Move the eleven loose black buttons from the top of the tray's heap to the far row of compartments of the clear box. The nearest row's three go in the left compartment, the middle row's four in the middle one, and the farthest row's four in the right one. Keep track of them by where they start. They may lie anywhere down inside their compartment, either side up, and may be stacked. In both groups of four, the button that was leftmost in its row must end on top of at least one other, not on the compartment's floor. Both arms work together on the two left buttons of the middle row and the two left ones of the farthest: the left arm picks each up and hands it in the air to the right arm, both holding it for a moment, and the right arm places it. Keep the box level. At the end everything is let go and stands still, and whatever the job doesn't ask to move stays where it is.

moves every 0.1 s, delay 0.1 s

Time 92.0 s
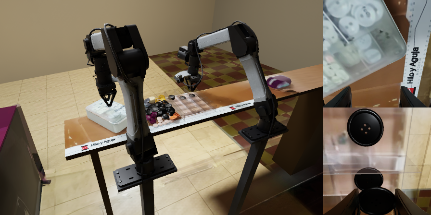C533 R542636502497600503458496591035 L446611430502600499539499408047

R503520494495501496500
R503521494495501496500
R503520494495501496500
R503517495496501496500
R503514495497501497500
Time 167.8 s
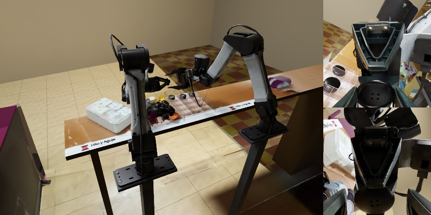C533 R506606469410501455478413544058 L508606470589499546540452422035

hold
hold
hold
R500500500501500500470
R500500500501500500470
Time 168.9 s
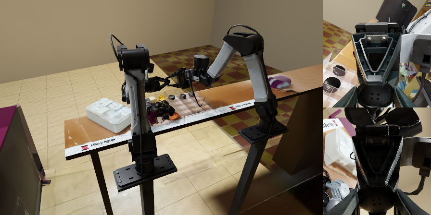C533 R506607469410501456477413544035 L508606470589499546540452422035

hold
hold
L500500500500500500515
L500500500500500500515
L500500500500500500511
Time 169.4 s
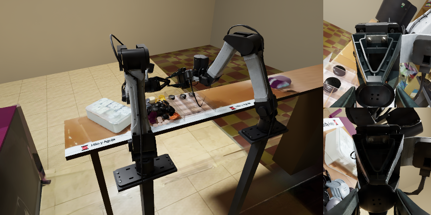C533 R506607469410502456477413543035 L508606470589499546540452422048

R501498500
R501498500
R500498500
R504498501 L495500497
R508498503 L490500494
R515499507 L481500489
R521501509 L471500484
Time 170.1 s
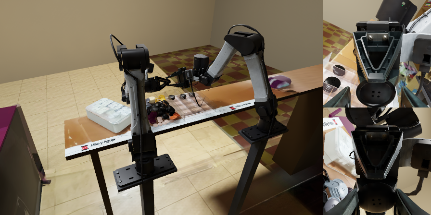C533 R507606469410501456478412542035 L506606470589499546540452422049

R523504512497503495500 L463496486501497500500
R520506511495505491500 L462491488503494501500
R515503509499506492500 L465488491503492501500
R514503513502509492500 L465485491504491502500
R515507517502512489500 L463482491505490502500
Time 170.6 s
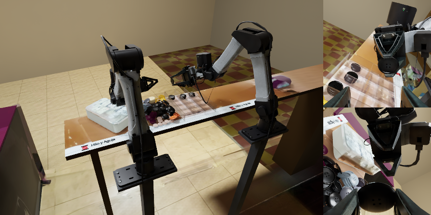C533 R513608472409510460468421552035 L489603468584498555548455425049

R513506516503510492500 L473486491504492502500
R512505519505511491500 L477489491502493501500
R514507521503512487500 L479489490502493501500
R515505525503514485500 L484491491501495501500
R513499531506514485500 L492494492
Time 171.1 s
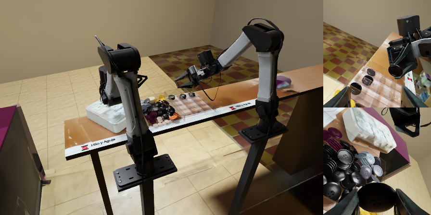C533 R520614476409530472459434563035 L478599467577498564558459429049

R512498532506514485500 L500496493
R512499532506514484500 L501497493
R513501532505514483500 L501497493
R514501532505514482500 L501497493
R514501533505514481500 L500497495
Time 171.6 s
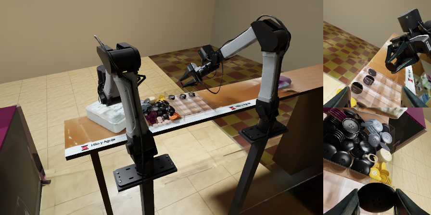C533 R526617483417554485453447571035 L478598466577498564558459429049

R515501532504514481500 L500499497
R515501532504513481500
R515503532503513480500
R515505532502513479500
R515510531501513478500
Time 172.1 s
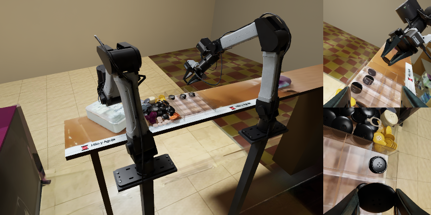C533 R533617490435576497450460577035 L478598465577498564558460429049

R515516529500514478500
R515517528499514477500
R514519526499513477500
R512519525499512477500
R508522520499511478500
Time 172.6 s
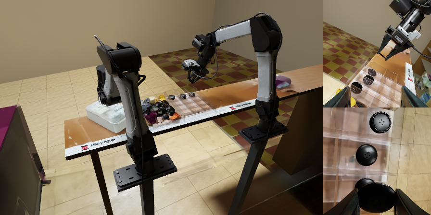C533 R540621498462593503452477585035 L478598465577498564558460429049

R505522516500510481500
R503521513500509483500
R501515510500507489500
R500514509500506491500
R499514506499505492500
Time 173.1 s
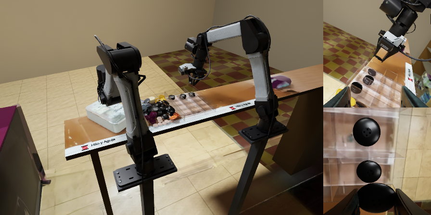C533 R543625502482598506455486588035 L478598465577498564558460429049

R497516505499505491500
R497517504498505490500
R497517504499505490500
R497514505499504493500
R497511505500504496500
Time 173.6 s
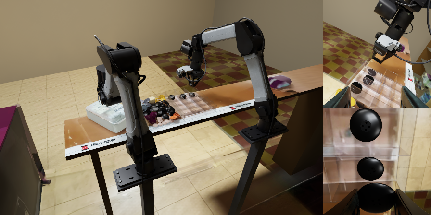C533 R543629502494600506457492590035 L478598465577498564558460429049

R497509504500503498500
R497508504
R497509502
R496509502
R497508501
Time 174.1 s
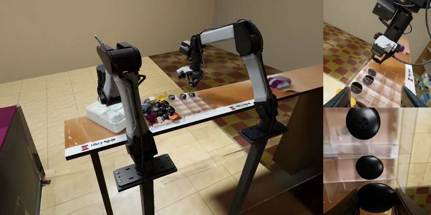C533 R543630502496600506459493591035 L478598465577498564558460429049

R498505500
hold
hold
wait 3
R500508499498500499500
R500514498497500498500
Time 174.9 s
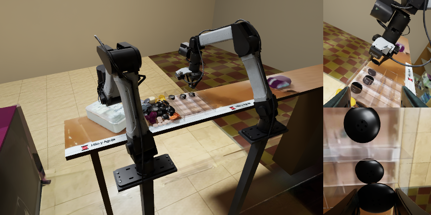C533 R543631502496600505459494591035 L478598465577498564558460429049

R501517498496500497500
R501515497496500497500
R500510498497500499500
R500507499498500499500
R501507498
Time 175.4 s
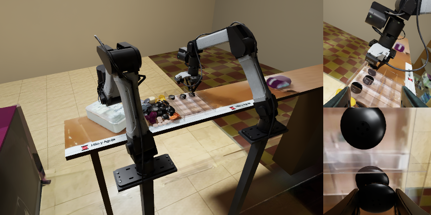C533 R543637502500600501459499591035 L478598465577498564558460429049

R501508498498500499500
R502509497497500498500
R502510496497500498500
R501506498
R501502498
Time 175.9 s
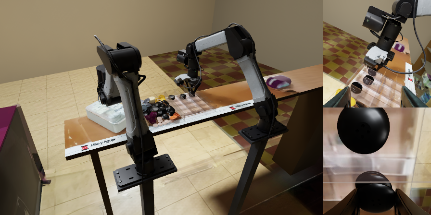C533 R544640502502600499459501591035 L478598465577498564558460429049

hold
hold
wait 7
R500501499499500500514
R500501499499500500514
R500501499499500500508
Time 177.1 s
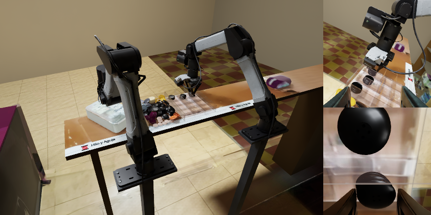C533 R544640501502600499459502591048 L478598465577498564558460429049

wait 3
R499491502502500502500
R497481504504500504500
R496464506508500507500
R494447508512500510500
R496436503506500515500
R500436495498499517500
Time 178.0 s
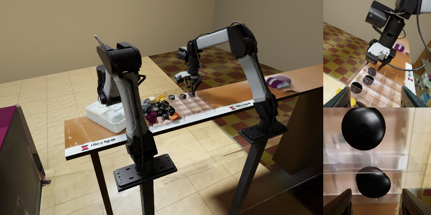C533 R542631502496600503459495591048 L478598465577498564558460429049

R500442491492499519500
R500445494490499521500
R499443494490498523500
R497440492490497525500
R496452495495497520500
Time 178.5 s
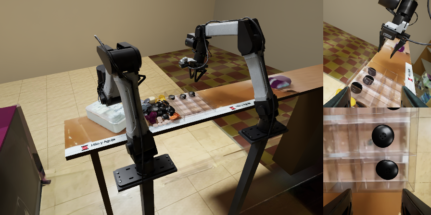C533 R544615496478596483461507592048 L478598465577498564558460429049

R495466499500497515500
R496477501503497509500
R499482501504498506500
R500483503504499505500
R501483503504499505500
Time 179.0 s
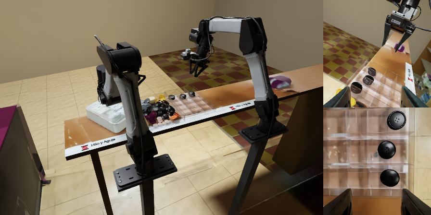C533 R542610495469593480459507591048 L478598465577498564558460429049

R501485503504500504500
R501488503504500503500
R501494502
hold
R501502501
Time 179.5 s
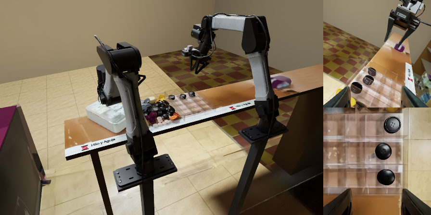C533 R543606496466592483458502591048 L478598465577498564558460429049

R500502501
R500502500
R500502500
R500502500
R500502500
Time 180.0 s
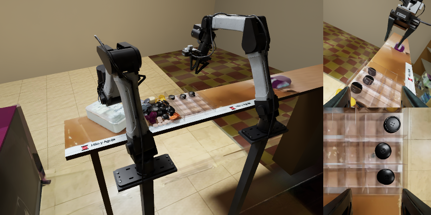C533 R543606496466592483459502591048 L478598465577498564558460429049

R500502500
hold
hold
hold
hold
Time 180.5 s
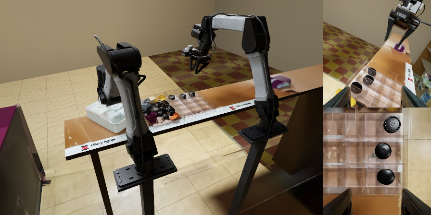C533 R543606496466592483459502591048 L478598465577498564558460429049

hold
hold
hold
hold
hold
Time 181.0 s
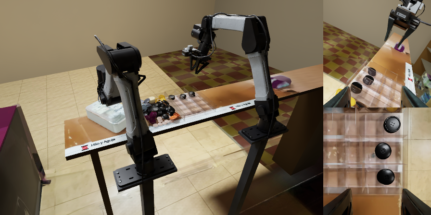C533 R543606496466592483459502591048 L478598465577498564558460429049

done
